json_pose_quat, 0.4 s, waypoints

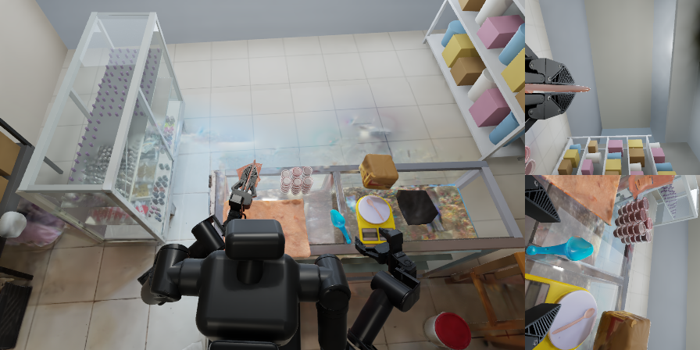R 260 -445 152, 75 30 -59, 37 -93 -1, 103. L 449 27 302, 97 -25 5, -25 -97 -7, 10. Camera -146 -36 1357, 47 2 -88, 5 -100 1
{"right": {"position": [0.260, -0.445, 0.152], "rotation": [0.087, -0.878, -0.165, -0.442], "gripper": 0.103}, "left": {"position": [0.449, 0.027, 0.302], "rotation": [0.065, 0.680, -0.111, 0.721], "gripper": 0.010}}

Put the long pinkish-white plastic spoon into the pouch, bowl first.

{"left": {"position": [0.500, 0.037, 0.328], "rotation": [-0.034, 0.610, 0.023, 0.792], "gripper": 0.000}}
